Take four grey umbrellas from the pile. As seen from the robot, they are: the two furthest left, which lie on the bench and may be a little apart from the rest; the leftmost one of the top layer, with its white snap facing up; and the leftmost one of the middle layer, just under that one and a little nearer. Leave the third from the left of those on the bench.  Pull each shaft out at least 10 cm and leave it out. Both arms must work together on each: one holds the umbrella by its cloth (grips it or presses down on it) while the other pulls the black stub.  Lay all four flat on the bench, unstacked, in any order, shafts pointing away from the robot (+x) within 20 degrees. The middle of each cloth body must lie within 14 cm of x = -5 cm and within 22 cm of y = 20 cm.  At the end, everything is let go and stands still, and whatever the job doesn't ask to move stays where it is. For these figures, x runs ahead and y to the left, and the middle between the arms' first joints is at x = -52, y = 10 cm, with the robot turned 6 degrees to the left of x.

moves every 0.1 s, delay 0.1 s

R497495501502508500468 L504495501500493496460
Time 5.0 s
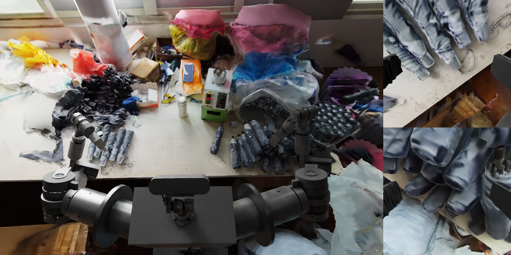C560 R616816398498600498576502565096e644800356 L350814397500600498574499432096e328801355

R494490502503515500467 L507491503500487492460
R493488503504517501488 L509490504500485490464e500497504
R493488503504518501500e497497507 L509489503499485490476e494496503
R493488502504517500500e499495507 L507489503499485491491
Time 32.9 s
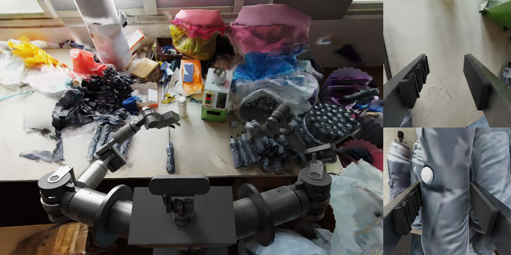C560 R588820410495598520597500524047e649791364 L465828438549585518586449507037e370788374

R493502502e495501502
R474506505498501503490e483503508
R450512507496502506490e466506514
R427516508495503507490e450506520
R408518505494503506490e436503523
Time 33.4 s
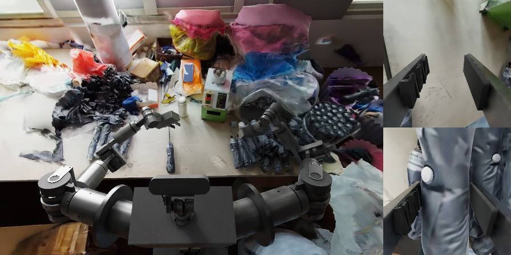C560 R572824412489598516597507521047e638792368 L465828438549585518586449507037e370788374

R396519501494503505490e424499523
R388518495495503504490e417495519
R387516488497503502490e414489514
R391514483499503500490e414483508
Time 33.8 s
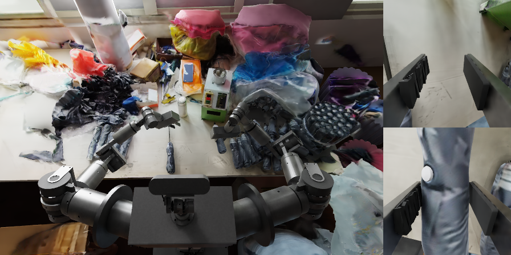C560 R528832412483598509598515514047e607791376 L465828438549585518586449507037e370788374

R399511480501503498490e416479502
R411507479504503498490e423477496
R425504481506503498490e434478491
R442502484506502498490e446480489
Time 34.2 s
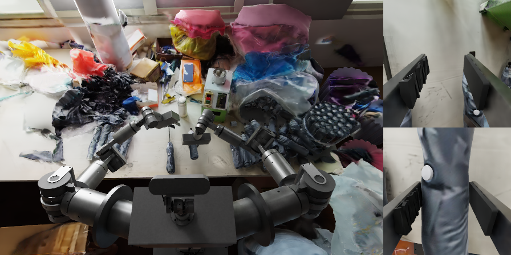C560 R488837404486598513599513509047e575783377 L465828438549585518586449507037e370788374

R458500488505501499490e461484490
R476499493503501499490e477490494
R491499497e491496497
R498499499
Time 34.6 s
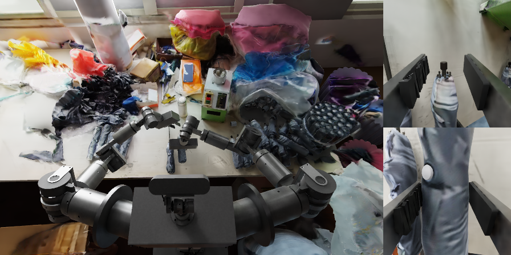C560 R473837400488597520599510507047e560777373 L465828438549585518586449507037e370788374

hold
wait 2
L502505499
L504509498
Re497510490 L505511498
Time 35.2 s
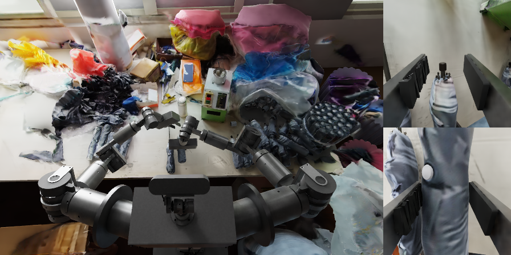C560 R472837400488597520599510507047e559777373 L466829438549585518586449507037e370789374

Re496513487 L505511498
R499501497 L505511497
L505511497
L505512498
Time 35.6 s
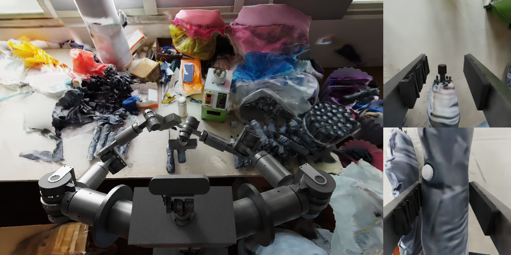C560 R472837400488597519599511508047e558780370 L468834437549585518586449507037e371790373

Re494514483 L506512498
Re493515482 L506511498
R499502497 L505511497
L503508498500500499463
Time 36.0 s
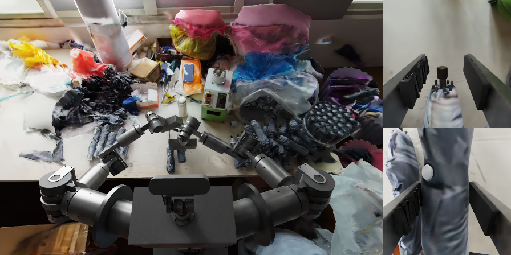C560 R472837400488597519599511508047e557783367 L470838436549585518586449507037e373791371

L502505499500501499463
Re497508490 L501503499500500500488
Re497506491 L501501499501500500488
L501501499500501500488
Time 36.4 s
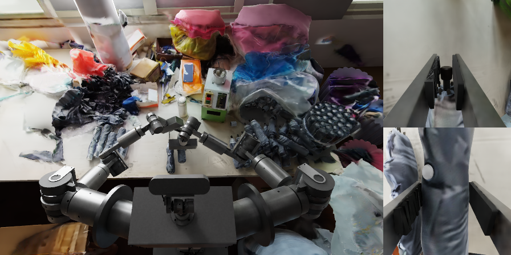C560 R473837400488597520599510507047e557783366 L471840436550585518585448507012e373792371

hold
R501502496 L500502504
R501504492 L499505508
R501506490 L499507510
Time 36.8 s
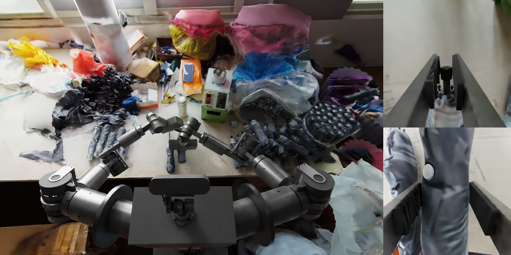C560 R473838399488597520599511507047e557784365 L471841437550585517585448507012e374792371

R501506490 L499507510
R501506490 L499506510
R501506490e499513485 L500506510
R501506490e498513484 L500506510
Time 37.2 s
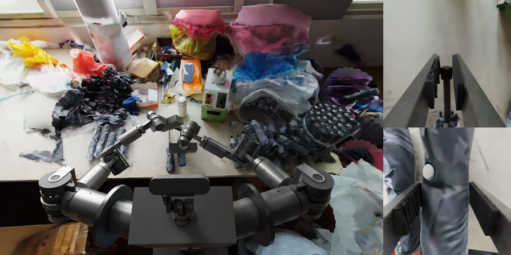C560 R473840394488597520599510507047e557787363 L470844441550585517585448507012e375790372

R501506489 L499507510
R502506490 L499507510
R502506491 L499506510
R502506491 L499506510
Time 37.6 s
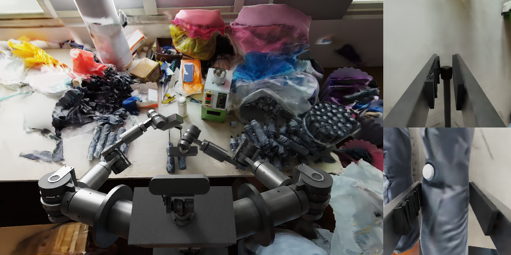C560 R473843390488597520599511507047e557791359 L470847445550585517585448507012e377788373

R502506491 L499506510
R501506491 L500506510
R501506491 L500506510
R502503495500500500504 L499503505500500500524
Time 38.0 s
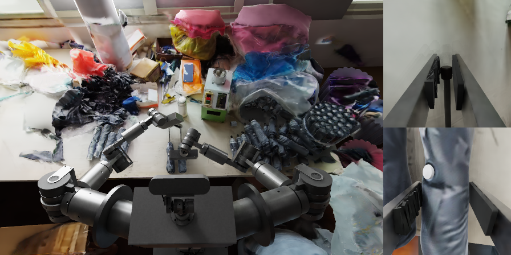C560 R473845385488597520599511508047e558793357 L470850450550585517585448506012e380786374

L499500501500500500524
R501503503501501500500 L498497498500500500511
R500506504502501500490 L497494495
R501507504503501500490 L496494494
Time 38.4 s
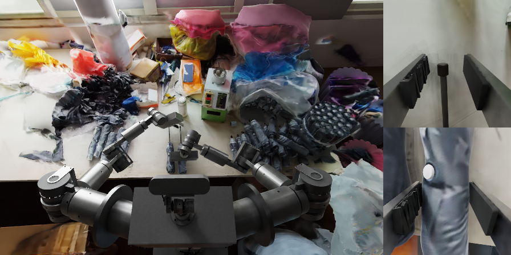C560 R473846385488597521599511509047e558794356 L469849450550585517585448506036e380786374

R502507505 L496494494
R501506504501501500504 L496494494
R501504503 L496494494
R502502502500501500514 L501493494
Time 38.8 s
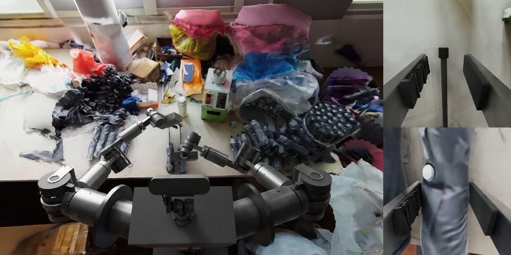C560 R473849386487596523599511509047e559795355 L468847447550585517585448506036e376788374

R502501502500501500512 L507492494500499499500
L509491494
L509492494500500498500
L509492494
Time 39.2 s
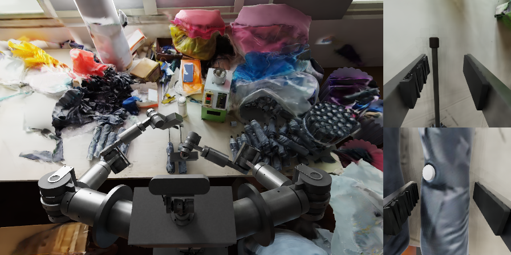C560 R473849386487596523599511508059e559795355 L470843445551584518585447507036e376789373

L508492494500499498500
L509491494
L509492493501500499500
R501494499 L509491493501500498500
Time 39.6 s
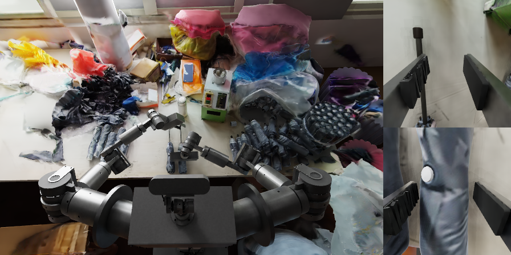C560 R473849386487596523599511508059e559796355 L474840442553583518583445507036e376789373

R501489497 L508492493
R501487497 L508492494500499498500
R501486497 L509492494
R501486497 L508491494
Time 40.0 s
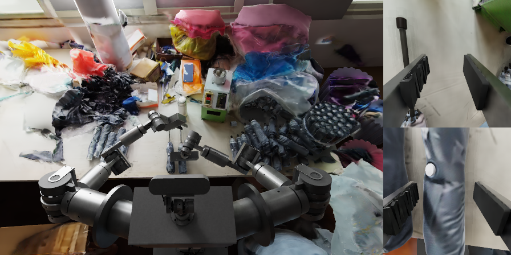C560 R474845385488597523599511508059e559795355 L478836439555581519582443508036e377790372

R501487497 L508490495
R502487497 L508489495
R502486498 L508489495
R501486498 L507489495
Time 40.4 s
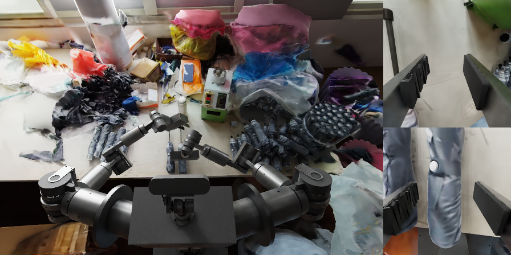C560 R475839384488597523599511508059e558794356 L481832437555581519582443508036e379789372

R501487497 L507489495
R500492498 L505494497
R500498500 L502499499
hold
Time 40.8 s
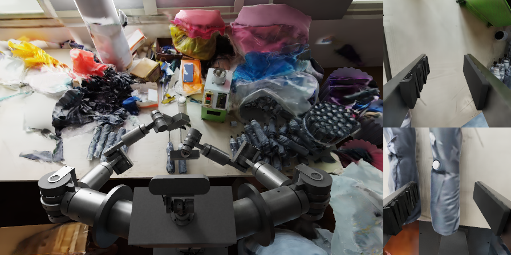C560 R475835383488596523599511508059e558793357 L483828436555581519582443508036e380788372

hold
R504500503e503500502
R516500511e513502508
R532501520e528505516
R548501528500500499500e543506523
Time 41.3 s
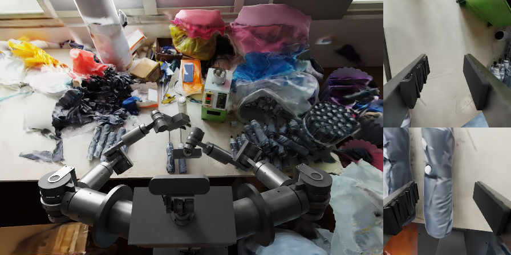C560 R480835386487597523599511508059e563794360 L483828436555581519582443508036e380788372

R564501532500499499500e557506526
R576499532500498499500e569505526
R586497529500498497500e577501523
R593495524501497496500e582498517
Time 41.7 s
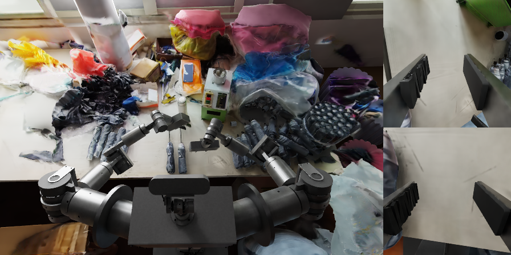C560 R508835398488597522599509511059e588796370 L483828436555581519582443508036e380788372

R597493515501497496500e587495510
R598492506501497495500e586491503
R594491498501496494500e582487496
R586492491501496493500e574486491
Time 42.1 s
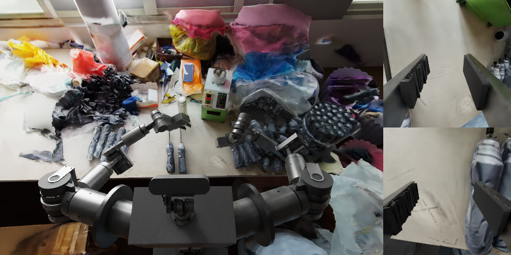C560 R548832402493597522598503517059e623793373 L483828436555581519582443508036e380788372

R577492487500496493500e564485487
R563493486500496494500e552487486
R546495488500498496500e538489487
R527497492500499497500e522493492
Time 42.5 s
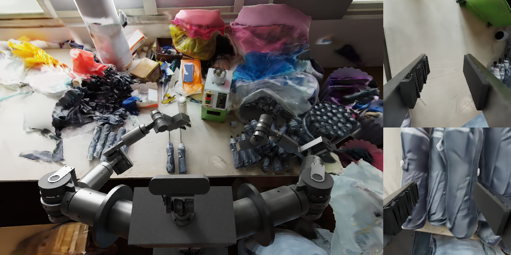C560 R578829397501598522597494523059e647788369 L483828436555581519582443508036e380788372

R510499497e508497497
hold
hold
hold
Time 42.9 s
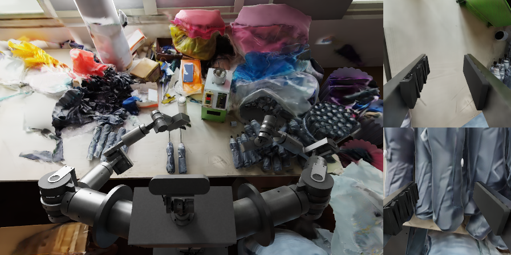C560 R582828395503597522597492524059e652786368 L483828436555581519582443508036e380788372

hold
R501504501500499500500
R501507501
R502508501500498500500
R502509501500497500500e500513487
R502510501e497516486
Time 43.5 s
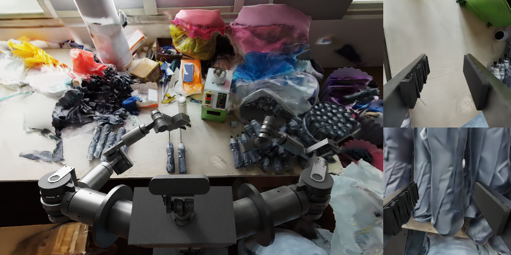C560 R583831396502597523596492526059e654787366 L483828436555581519582443508036e380788372

R500511500
R500511502
R501511502
R501510502
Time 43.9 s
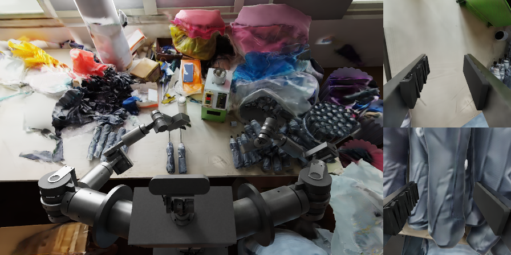C560 R583835397502597522596492527059e653791362 L483828436555581519582443508036e380788372

R501510502e499508492
R500511502e499508491
R500511501
R501509501
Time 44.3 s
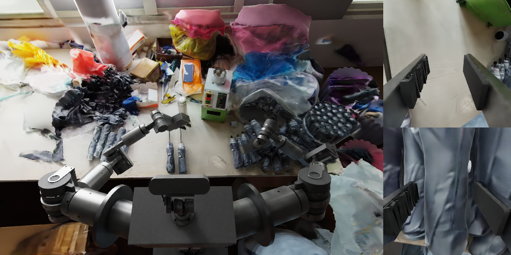C560 R583840398502597522596492527059e653793359 L483828436555581519582443508036e380788372

R501507501
R500504501
R500503500
R500502500500500500460
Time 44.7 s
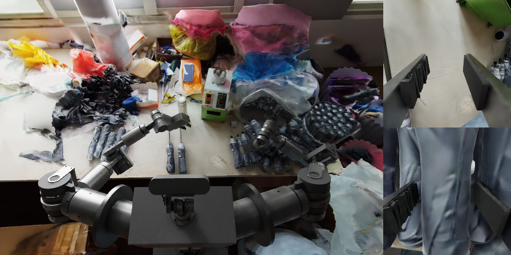C560 R583842398502597522596492527059e654794358 L483828436555581519582443508036e380788372

R500501500500500500460
R500500500500500500460e497505496
R500500500500500500460e497505496
R500495499500500500460
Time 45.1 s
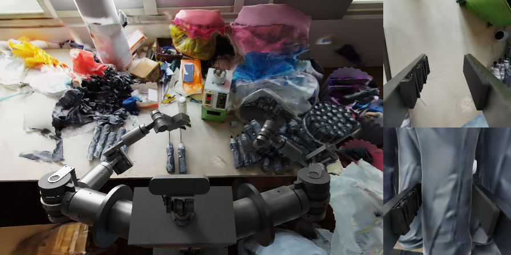C560 R583842398502597522596492527049e653795358 L483828436555581519582443508036e380788372

R501488499
R501486499
R500486499
R500486498
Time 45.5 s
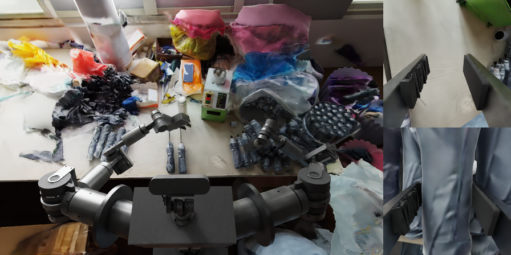C560 R583838397502597522596492527049e653794359 L483828436555581519582443508036e380788372

R500486498
R501486498
R501486498
R500486498e493503501
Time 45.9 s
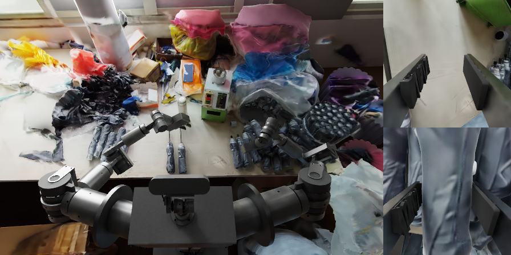C560 R584832396502597522596492527049e652793361 L483828436555581519582443508036e380788372

R500486497e492504501
R500492498
R500498500
hold
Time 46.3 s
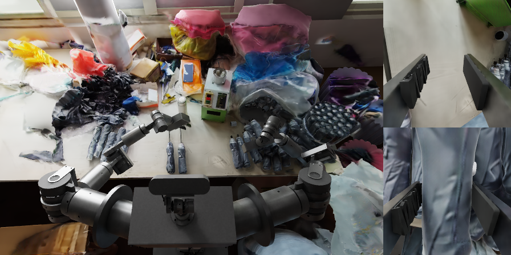C560 R584828395502597522596492527049e650793362 L483828436555581519582443508036e380788372

hold
R493501502499500501490e494502501
R475505507498501503490e480504508
R450509512497503505490e462506516
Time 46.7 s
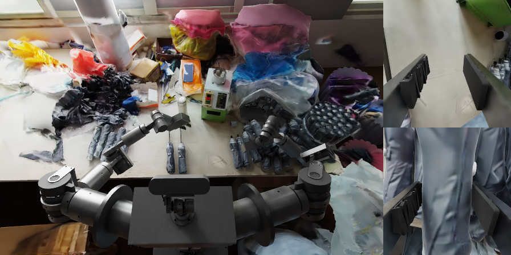C560 R581829396501598521596494527049e646793363 L483828436555581519582443508036e380788372

R428512514495505506490e443506523
R412512513495505506490e429503525
R402512509496505504490e419498523
R398510504497505502490e413492519
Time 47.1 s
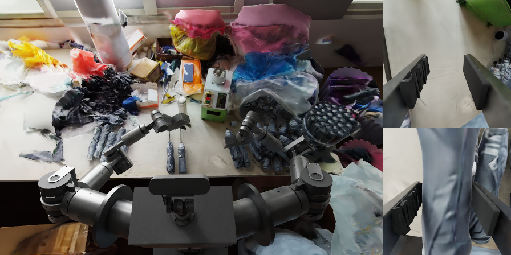C560 R549834402494599515598503519049e622794372 L483828436555581519582443508036e380788372

R399508499499504501490e412487513
R406505495502503499490e416482506
R419502492503503498490e424480500
R434500491504503498490e437481496
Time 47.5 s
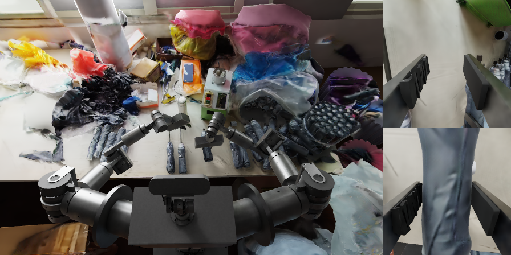C560 R509837402495599516599503512049e588789377 L483828436555581519582443508036e380788372

R452499493504502498490e453484494
R471498495e472490495
R489499497e489497498
R498500498
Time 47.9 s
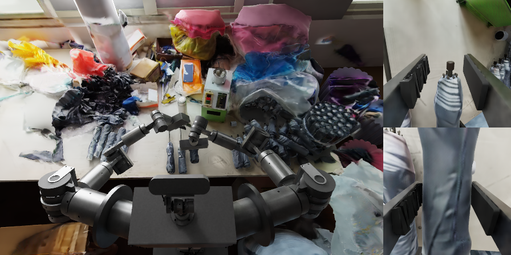C560 R492837399498598520600500510049e570783375 L483828436555581519582443508036e380788372

hold
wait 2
L503503500
L506507499
Re495510489 L508509498
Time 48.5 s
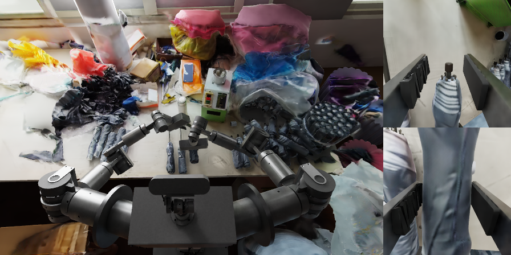C560 R492837399498598520600500509049e570783375 L484829436555581520582443508036e381788372

Re494513485 L508509499
R499501498 L508509499
L508509498
Re494511486 L508509498
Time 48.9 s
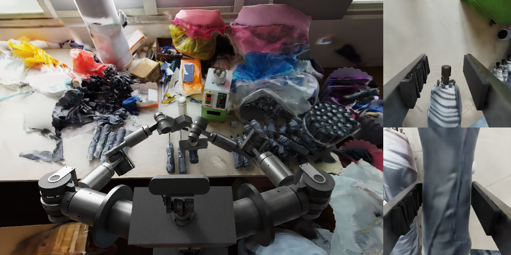C560 R491837399498598520600501510049e569786372 L487833435555581520582443508036e384789371

Re493513484 L508509499
R500501498 L506506499500500500464
L503504499500500500464
L501502499500500500488
